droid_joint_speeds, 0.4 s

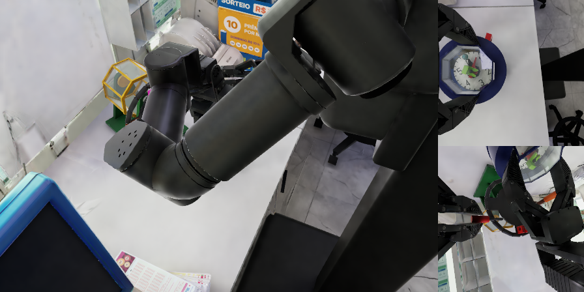R joints -20 -56 93 -122 21 45 -51, 332 -113 184, 93 35 -13, 20 -19 96, 16. L joints -45 30 -76 -98 -39 -32 -80, 258 13 100, -15 -10 -98, 11 99 -11, 92. Camera -21 596 847, 27 -58 -77, -90 -43 0

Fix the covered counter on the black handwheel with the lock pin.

[0.00, 0.00, 0.00, 0.00, 0.00, 0.00, 0.00, 1.00, 0.43, 0.33, 0.23, -0.54, -0.21, 0.61, 0.33, 0.21]
